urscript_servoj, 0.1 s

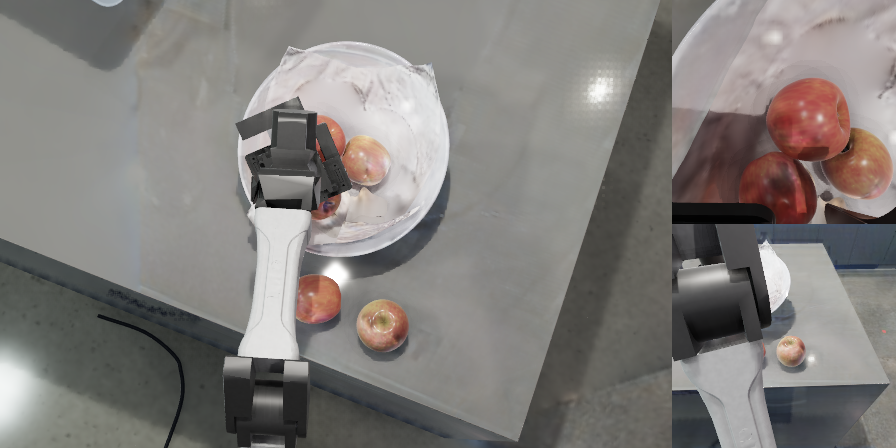R joints 16 126 114 -52 1 -27, 486 120 98, 43 11 -90, 63 -74 21, 73. Camera 169 -31 1301, 23 8 -97, 35 -94 0
servoj([0.2877, 2.2017, 1.9965, -0.9100, 0.0203, -0.4653])
rq_move(4)

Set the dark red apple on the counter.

servoj([0.2874, 2.2247, 1.9759, -0.8914, 0.0172, -0.4738])
rq_move(0)
